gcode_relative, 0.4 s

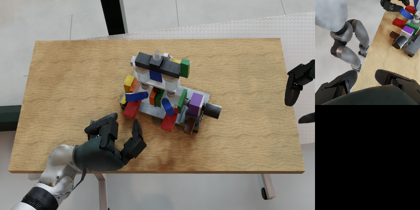R 278 -219 248, -34 59 -73, 92 36 -13, 29, tips -27 59 124, -24 94 121, -53 37 50. L 301 89 154, 90 -39 -19, -36 -91 19, 41, tips 20 55 120, 22 104 118, 49 35 47. Camera 1 3 803, 46 3 -89, 1 -100 -3

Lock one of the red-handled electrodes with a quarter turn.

T1 G91 G1 X0.0 Y0.0 Z0.0 A0.0 B0.0 C0.0 S35.5
T2 G91 G1 X2.6 Y-1.6 Z0.1 A0.0 B0.1 C-0.4 S47.0
